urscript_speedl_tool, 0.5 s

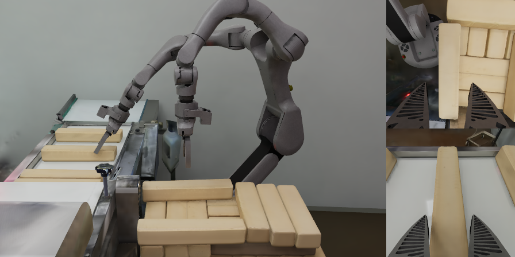R -468 816 1964, -54 84 0, 0 0 100, 97. L -25 690 1536, 0 100 0, 9 0 -100, 98. Camera 876, 0 34 94, 100 0 0

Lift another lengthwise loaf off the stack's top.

speedl(in_tool([0.019, 0.000, -0.097, 0.00, 0.00, 0.00]), a=5) # right
rq_move(45) # right
speedl(in_tool([0.000, 0.000, 0.000, 0.00, 0.00, 0.00]), a=5) # left
rq_move(45) # left
